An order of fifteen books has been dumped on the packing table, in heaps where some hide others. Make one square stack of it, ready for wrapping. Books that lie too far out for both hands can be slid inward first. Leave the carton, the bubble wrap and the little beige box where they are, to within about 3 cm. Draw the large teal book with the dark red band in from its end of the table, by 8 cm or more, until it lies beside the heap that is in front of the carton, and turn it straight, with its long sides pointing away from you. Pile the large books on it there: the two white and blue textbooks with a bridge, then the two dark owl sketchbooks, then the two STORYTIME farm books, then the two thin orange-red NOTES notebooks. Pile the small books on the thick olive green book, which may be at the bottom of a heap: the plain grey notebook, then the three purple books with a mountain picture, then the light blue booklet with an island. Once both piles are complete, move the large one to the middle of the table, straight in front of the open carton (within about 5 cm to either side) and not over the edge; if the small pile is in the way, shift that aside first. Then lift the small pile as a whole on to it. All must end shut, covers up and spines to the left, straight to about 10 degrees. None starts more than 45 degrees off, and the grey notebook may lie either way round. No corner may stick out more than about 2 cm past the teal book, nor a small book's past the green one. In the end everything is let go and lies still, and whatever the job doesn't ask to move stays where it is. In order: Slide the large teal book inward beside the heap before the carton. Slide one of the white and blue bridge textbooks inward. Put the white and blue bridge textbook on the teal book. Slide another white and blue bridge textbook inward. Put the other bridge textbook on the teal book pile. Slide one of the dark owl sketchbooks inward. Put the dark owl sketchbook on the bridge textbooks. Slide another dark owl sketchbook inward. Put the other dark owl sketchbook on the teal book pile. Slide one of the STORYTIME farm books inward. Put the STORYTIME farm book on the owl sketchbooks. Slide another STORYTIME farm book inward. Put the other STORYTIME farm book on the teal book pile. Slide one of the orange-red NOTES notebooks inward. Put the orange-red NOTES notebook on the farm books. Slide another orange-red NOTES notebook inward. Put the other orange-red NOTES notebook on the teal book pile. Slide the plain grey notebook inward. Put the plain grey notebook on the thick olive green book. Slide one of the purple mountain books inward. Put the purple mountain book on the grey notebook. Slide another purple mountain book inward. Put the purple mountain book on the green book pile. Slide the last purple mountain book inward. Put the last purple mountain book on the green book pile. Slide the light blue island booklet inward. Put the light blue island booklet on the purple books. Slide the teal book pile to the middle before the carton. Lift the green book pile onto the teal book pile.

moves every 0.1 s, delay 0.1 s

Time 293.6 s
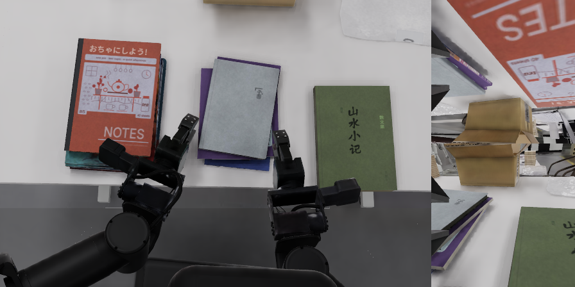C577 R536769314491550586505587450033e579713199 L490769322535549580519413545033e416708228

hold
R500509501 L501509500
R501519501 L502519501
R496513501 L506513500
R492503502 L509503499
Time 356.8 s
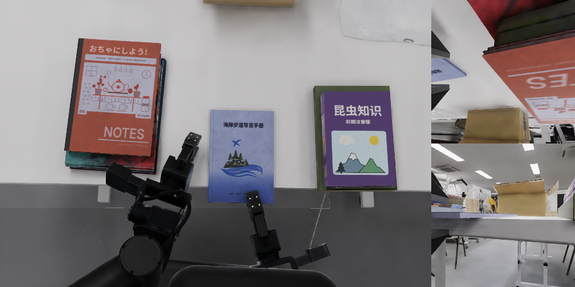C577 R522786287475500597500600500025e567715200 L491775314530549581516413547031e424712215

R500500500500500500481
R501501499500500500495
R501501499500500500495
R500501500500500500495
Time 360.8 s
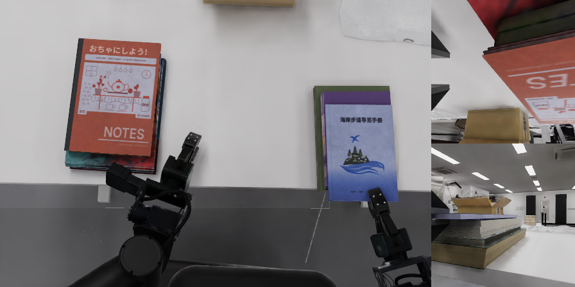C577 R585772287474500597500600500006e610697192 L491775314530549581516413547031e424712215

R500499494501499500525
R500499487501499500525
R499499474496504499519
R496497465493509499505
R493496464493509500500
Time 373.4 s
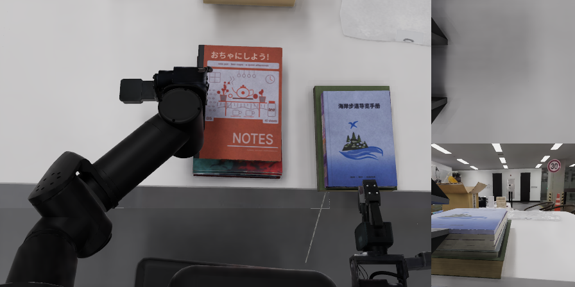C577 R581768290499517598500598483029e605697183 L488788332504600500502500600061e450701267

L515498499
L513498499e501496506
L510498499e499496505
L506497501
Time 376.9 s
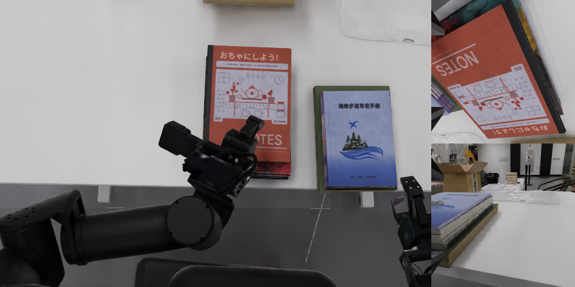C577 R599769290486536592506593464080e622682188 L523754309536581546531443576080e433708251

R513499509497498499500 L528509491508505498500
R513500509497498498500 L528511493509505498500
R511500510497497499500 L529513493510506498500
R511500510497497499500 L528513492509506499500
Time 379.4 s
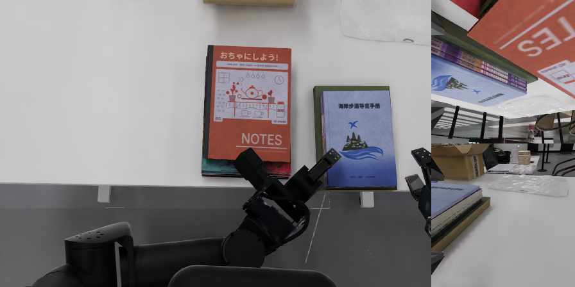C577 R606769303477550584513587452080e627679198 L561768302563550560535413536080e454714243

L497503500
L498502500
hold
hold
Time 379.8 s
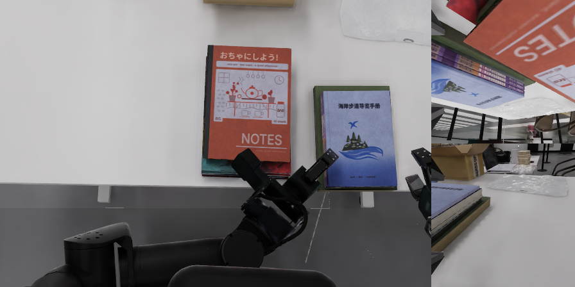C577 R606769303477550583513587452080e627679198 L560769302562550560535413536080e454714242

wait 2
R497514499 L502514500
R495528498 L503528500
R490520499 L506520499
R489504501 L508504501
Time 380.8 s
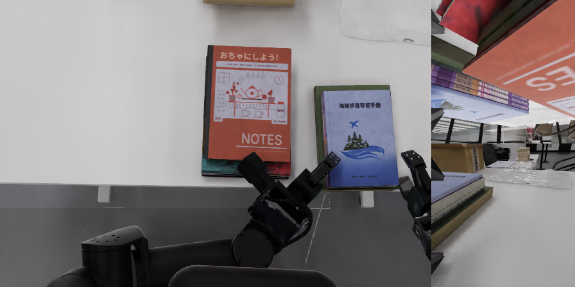C577 R603776303479550584514587452080e623685198 L563778302561551561536414536082e460714241

R478501485500502502500 L497494491501504498500
R472501479500503503500 L491495486500505499500
R470501477499503503500 L490496483500506499500
R470501477499503503500 L490496483500506499500
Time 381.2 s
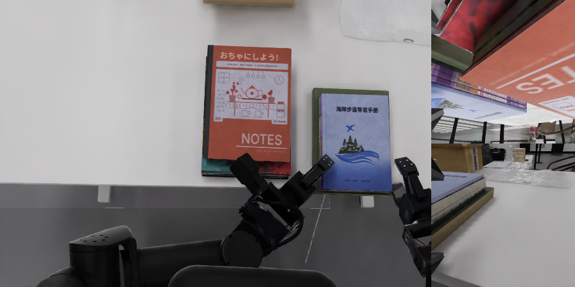C577 R598776298484550585513587452080e622686195 L559777300563550559537414534083e454714241

R470501477500502503500 L490497482499506499500
R470501477500502503500 L490497482499506498500
R473501480499502503500e487507481 L492497484500505498500
R475501483499502503500e488507483 L495498485500504499500
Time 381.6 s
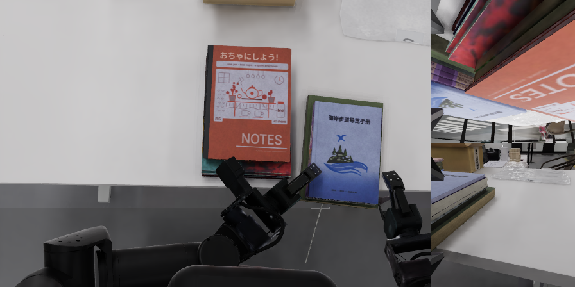C577 R591776291488550586510587451080e619687189 L552777296567550555539413531082e445714241

R482500489500501503500 L501498488499504499500
R486500494 L506498491499503499500
R498499495 L498497494
R507499495 L488496495
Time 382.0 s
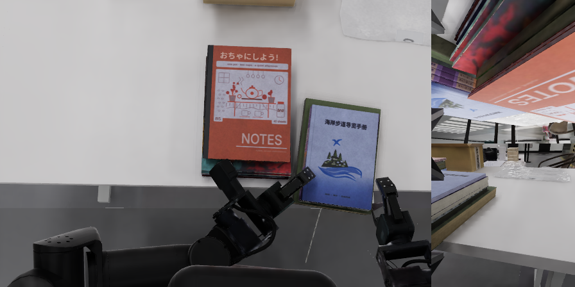C577 R589776289489550586508587451080e617688186 L549777294568550554540413530082e441714240

R507500493505495503500 L491497491504501493500
R505503491511492504500 L495500488509499488500
R503507488512492504500 L497505483510499488500
R502506489512492504500 L497506484510499488500
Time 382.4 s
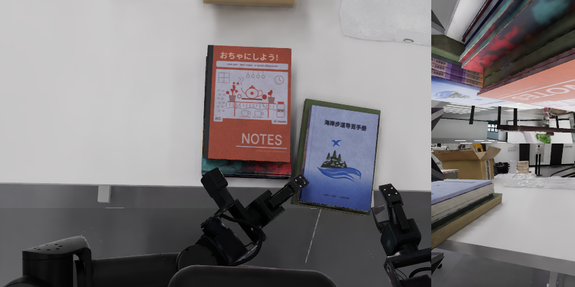C577 R589776286479539590507592462080e618687187 L546775290574535557528406522081e437714237

R501505491513492505500 L496507486510500488500
R502506491513491504500 L494510487509499488500
R501506492512491504500 L493512492509499488500
R501506492512492504500 L493513494510499488500
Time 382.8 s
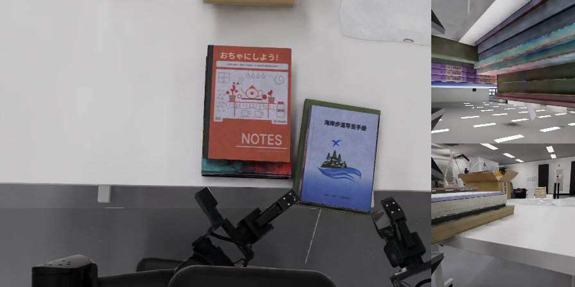C577 R589778281464519591505598481080e615691190 L544777284579510561508401507081e442716231

R500505493512492504500 L510509502506499493500
R500505494511493504500 L527506507
R501504498508495503500 L529497508
R491503504503498501500 L516498506
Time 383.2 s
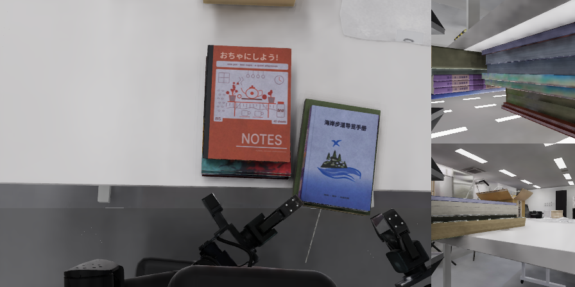C577 R590779277453502588501600498080e610698197 L550780284579500562499400500081e454717230

R483500508 L508499504
R480498507 L506499503
R484499504 L506499503
R488500503 L505499502
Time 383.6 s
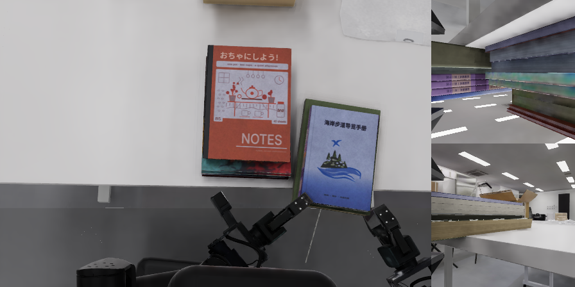C577 R585779280453501588501600500080e608700199 L553780285579499562499400500081e458716230

R490500502 L504499502
R494500501 L503499502
R493499500 L502499502
R492500501 L501499502
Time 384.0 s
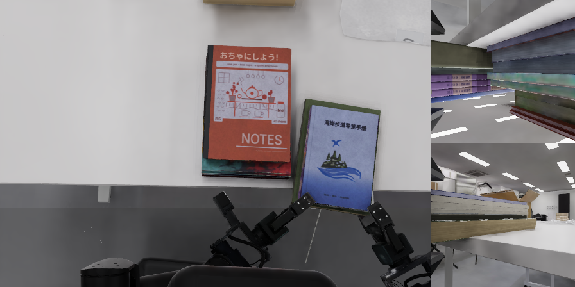C577 R582780281453500588501600500080e607701199 L554780285579499562499400500081e460716230

R490500501 L501499502
R491500501 L501498502
R493499500 L501498502
R496499499
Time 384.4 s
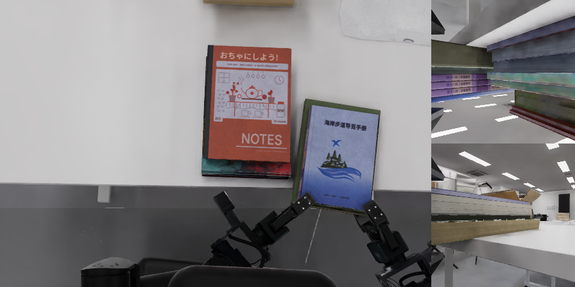C577 R580779282453500588501600500080e607701199 L554780285579499562499400500081e460716231

R497500499
Re496502496
hold
hold
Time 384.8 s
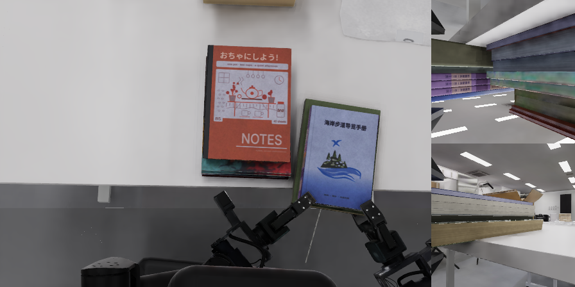C577 R578779282452500588501600500080e606701198 L555779285579499562499400500081e460716231

hold
hold
hold
hold
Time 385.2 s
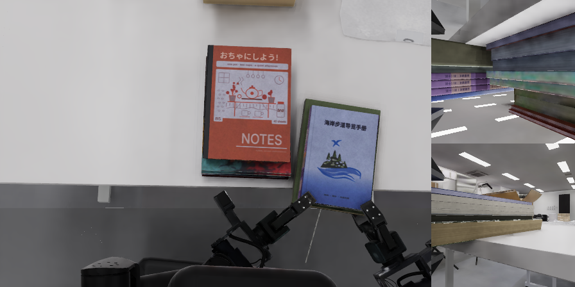C577 R579779282453500588500600500080e606701198 L555779285579499562499400500081e460716231

hold
R500500499500500500460 L500500500500500500460
R500500499500500500460 L500500500500500500460
R500500500500500500460 L500500500500500500460
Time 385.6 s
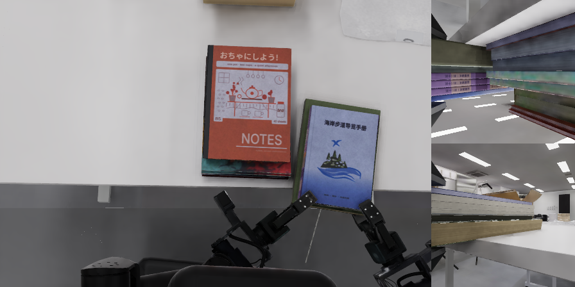C577 R579779282453500588500600500063e606701197 L555779285579499562499400500064e460716231

R500500500500500500460 L500501500500500501460
R500500500500500500460 L500500500500500501460
R500500500500500500460 L500500500500500500460
hold
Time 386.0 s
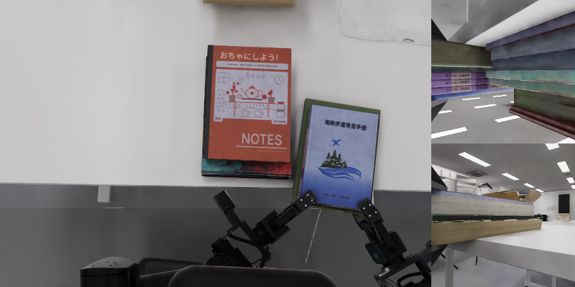C577 R579779282453500588500600500056e606701197 L555779285579500562500400500056e459716231

hold
R500499500501500500490 L500499500
R500498500502500500490 L500498500502500500490
R500491500504500500490 L500491500504500500490
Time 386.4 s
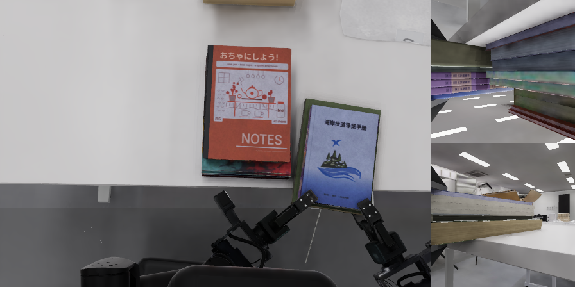C577 R579779282453500588500600500056e606701197 L555779285579499562499400500056e459716231

R500484501505500500490 L500484500505500499490
R500467499504499500490 L500468497504499499490
R500454496503498500490 L500455494
R496450495503497500490 L495450492501499498490
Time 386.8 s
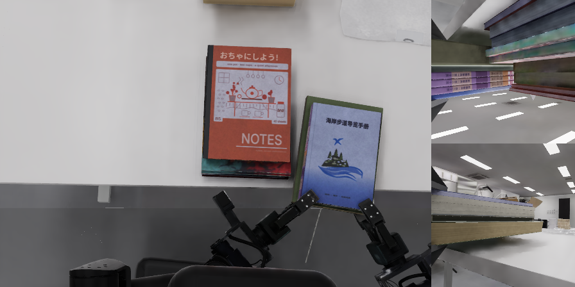C577 R578774281453498588501600503056e608699194 L554774285578498563501400496057e455717230

R491451496502498500490 L491451493501498498490
R484454501502498501490 L483454497501498498490
R478457504502498501490 L478457500501498498490
R472467508502498501490e502493490 L472467504502498498490
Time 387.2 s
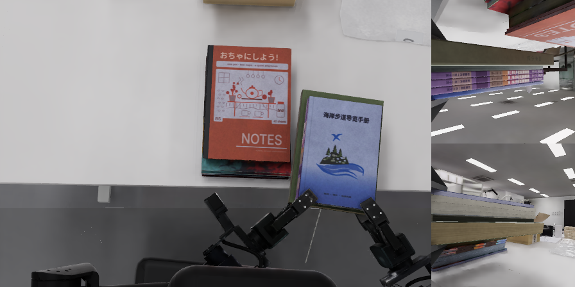C577 R573755280449498586501600503056e618687186 L548755283576499565501400497057e438715228

R470476511e494503492 L470476507502499498490
R477483510502499501490 L476484507e477493494
R476488512 L476489509502499499490e480493493
R470493516502499501490 L469493512502497499490
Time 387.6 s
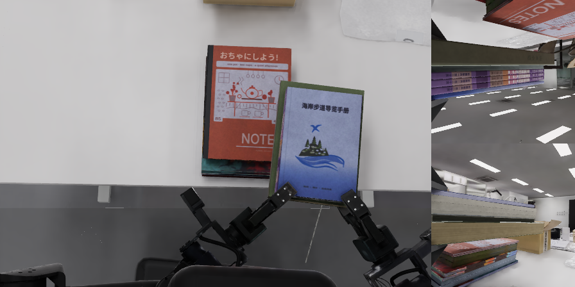C577 R562748283447498585501600503056e617686184 L538748285575498566500400497057e426712228

R473494515 L473494512502498499490
R474496516503499501490 L475497513
R471500518503498500490 L471500514502498499490
R475499517503499501490 L475499513502498499490
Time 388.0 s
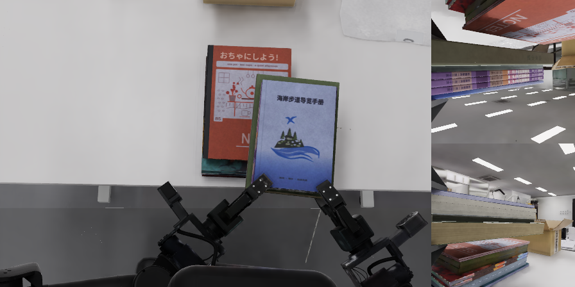C577 R550750288446498584501600503056e612693186 L526750290574498568500400497057e419709228

R476501517503499501490 L476502513
R473505518 L473505514502499499490
R476503516e479518509 L477503514503498499490
R480503515502499501490 L481503513503498499490e496498498
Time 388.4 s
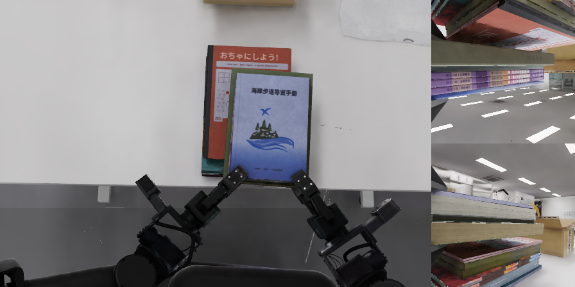C577 R540753293444498583501600504056e604700190 L515754295572498569500400497057e414706228

R483504514 L483504511
R484503512 L484503510
R487501511 L488501508
R490499510502499501490 L490499508
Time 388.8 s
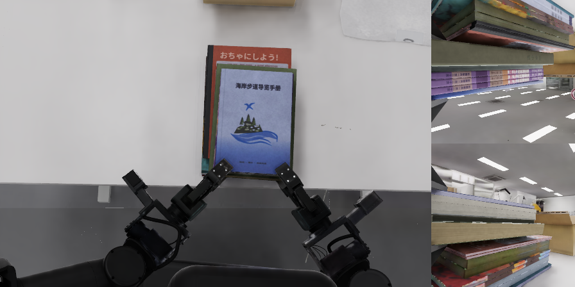C577 R533757297443498582501600503056e599705193 L509757298571498570500400497057e412705228

R494497508 L494497506
R498497506 L498496504502499499490
R500497505 L500497503
R500499505501501500490 L501499503501500499490
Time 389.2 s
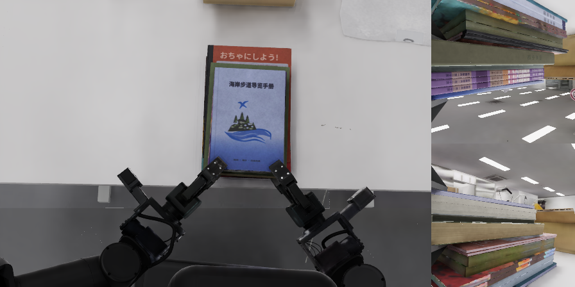C577 R531759298442498582500600503056e597706195 L506759299571498570500400497057e412705229

R500501504 L501501503
R501501504 L501501503
R501502503499500500490 L501502502499500499490
R501503503497500500490 L501502502497500499490
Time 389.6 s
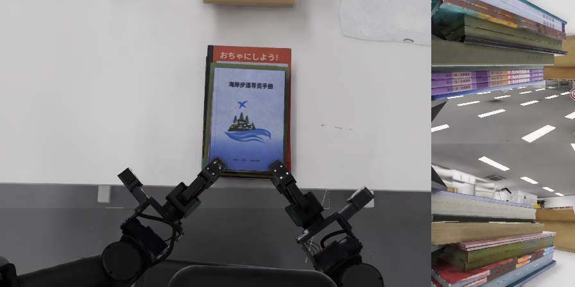C577 R531760298443498582501600503056e596707196 L506761300571498570500400497057e413706229

R501501503 L501501502
R501500502
hold
hold
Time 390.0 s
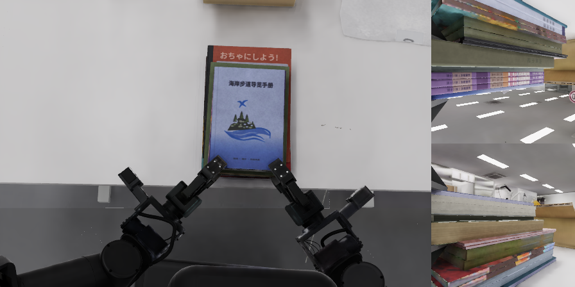C577 R531761299443499582500600501056e596707196 L506761300571499571499400499056e413706229

R501500501500500500515 L501500500500500500515
R501500501500500500515 L501500500500500500515
R500500501500500500513 L501500500500500500512
hold
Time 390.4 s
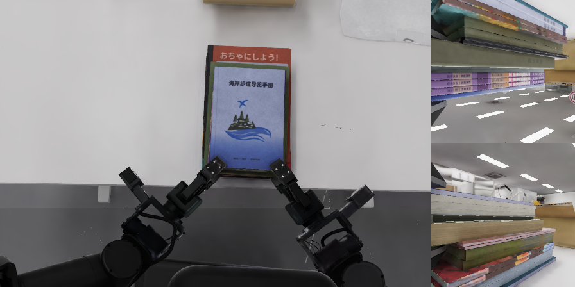C577 R531761299443500582500600501066e596707196 L507761300571499571499400499067e413706229

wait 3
R501500499 L499500499
R502500498 L498500498
R506500493 L494500493
R510500488 L490500488
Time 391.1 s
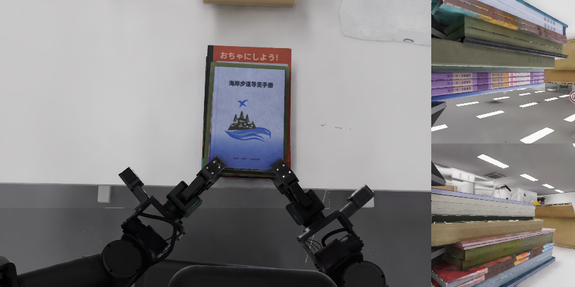C577 R531761299442499582500600501070e596707196 L507761300571499571499400499069e413706229

R517500480 L483501480
R522500474 L477501474
R517502479 L482503478
R519497483 L480499481
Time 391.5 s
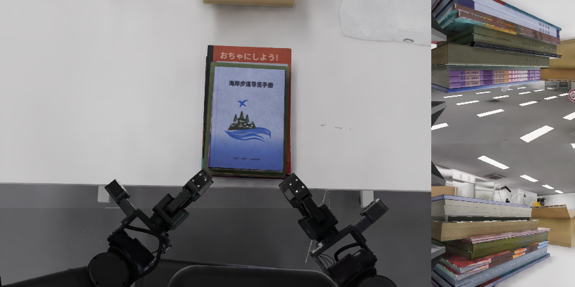C577 R538761291442499582500600501070e601703191 L499761293571498571499400499069e407702225

R526491483 L475492481
R522494486 L478496485
R520493489 L479493490
R522488491 L477489491
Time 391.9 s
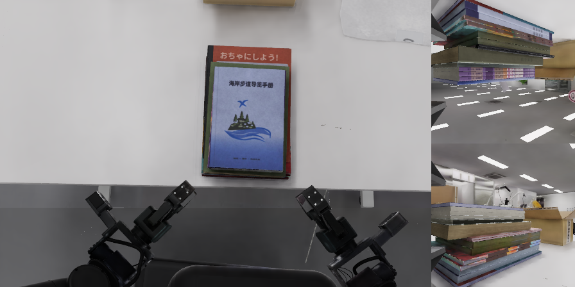C577 R546758285443500582500600501070e607697188 L491758287571499571499400499069e401697223

R523489492 L476490492
R512494494e505492493 L487495494
R509495495e503494494 L490495496e493492494
R510494497 L489493497
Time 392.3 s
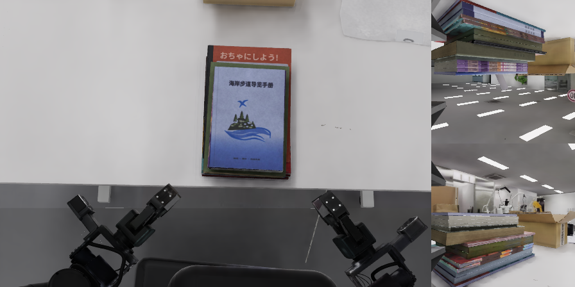C577 R553755283442500582501600501070e612692186 L484755285571499571499400499069e396692222

R511494497 L487495497
R509494497 L490496497
R507495497 L492496497
R505496497 L493496497
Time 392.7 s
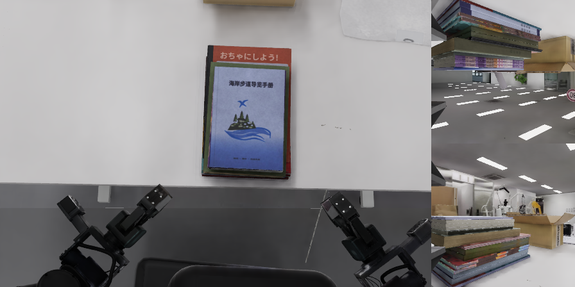C577 R558753282443500582501600501070e615689185 L479753285571499571499400499069e393688221

R505496498 L493496497
R506496498 L493497498
R505496498 L494497498
R502498498 L497498498
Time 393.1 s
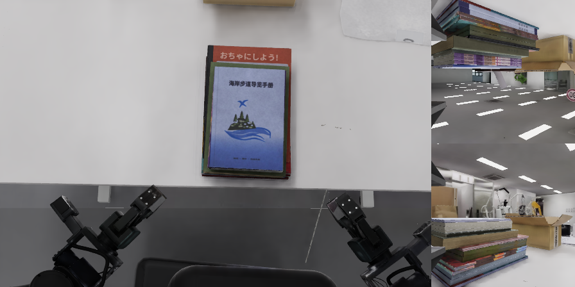C577 R560751281443500582500600501070e616688184 L477751284571499571499400499069e391686221

R500499499
R500499499
hold
hold
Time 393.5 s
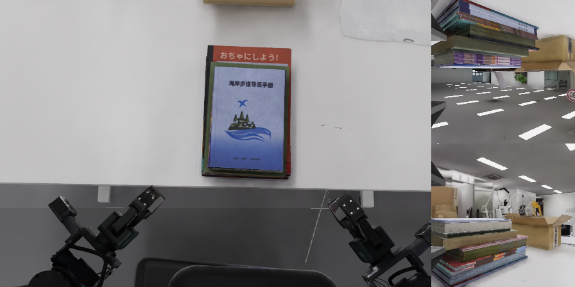C577 R560751281443500582501600501070e617687184 L476751284571499571499400499069e390685221

hold
hold
hold
hold
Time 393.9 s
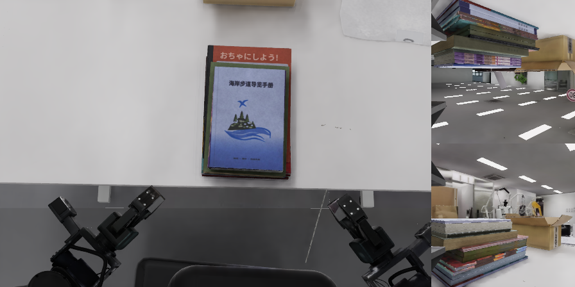C577 R560751281442500582500600501070e617687184 L476751284571499571499400499069e390685221

hold
hold
hold
hold
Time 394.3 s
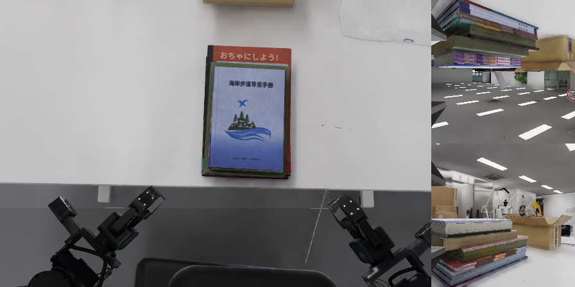C577 R560751281442500582500600501070e617687184 L476751284571499571499400499069e390685221

hold
hold
hold
hold
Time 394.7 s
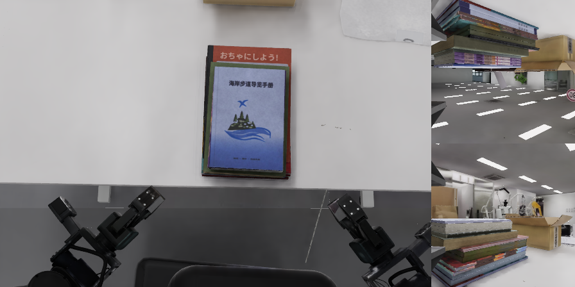C577 R560751281442500582500600501070e617687184 L476751284571499571499400499069e390685221

done
